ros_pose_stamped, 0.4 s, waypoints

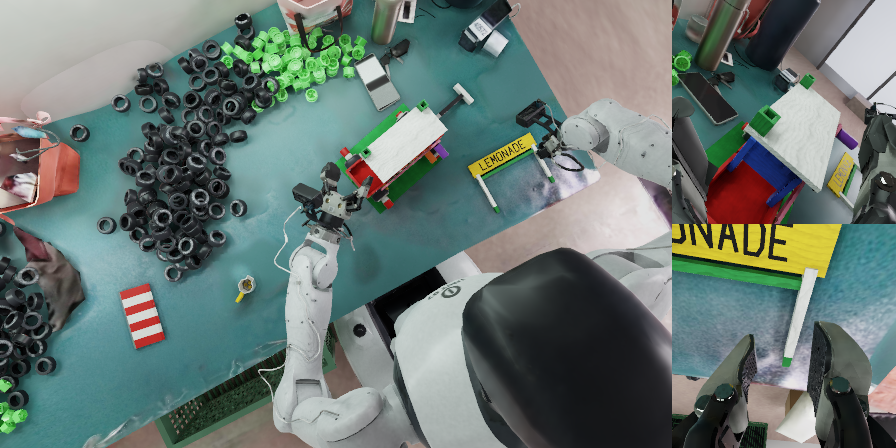R 250 -491 75, 0 2 -100, 18 -98 -2, 34. L 428 18 245, 63 -77 11, -68 -48 56, 99. Camera 296 130 1265, 4 -2 -100, -48 -88 0
right_pose: {position: {x: 0.2499, y: -0.4908, z: 0.0746}, orientation: {x: -0.996, y: -0.088, z: 0.002, w: 0.008}}
right_gripper: {position: 0.0342}
left_pose: {position: {x: 0.4279, y: 0.0179, z: 0.2452}, orientation: {x: 0.661, y: -0.096, z: 0.551, w: 0.500}}
left_gripper: {position: 0.0988}

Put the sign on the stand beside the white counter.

right_pose: {position: {x: 0.2291, y: -0.5000, z: 0.0757}, orientation: {x: -0.999, y: -0.037, z: 0.000, w: 0.007}}
right_gripper: {position: 0.0345}
left_pose: {position: {x: 0.4274, y: 0.0180, z: 0.2447}, orientation: {x: 0.661, y: -0.095, z: 0.551, w: 0.500}}
left_gripper: {position: 0.1000}
